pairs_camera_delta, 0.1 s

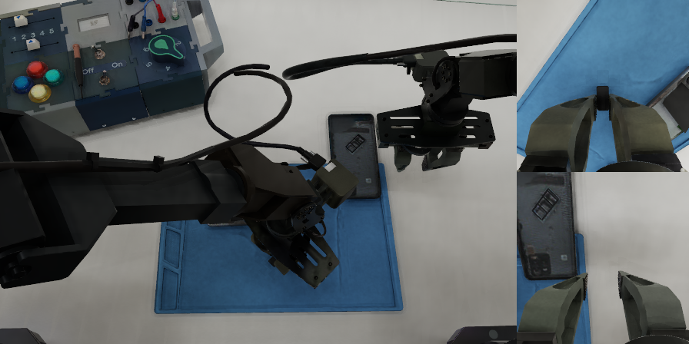R 232 -11 732, 0 46 89, 100 1 -1, 32. L 29 118 695, -1 45 89, -67 -67 33, 12. Camera 715, 0 -45 -89

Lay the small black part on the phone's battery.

R: grip=-1 | L: position x=+3 y=+1 z=-5 rotation rx=+0.1 ry=+0.5 rz=+0.1 grip=-12
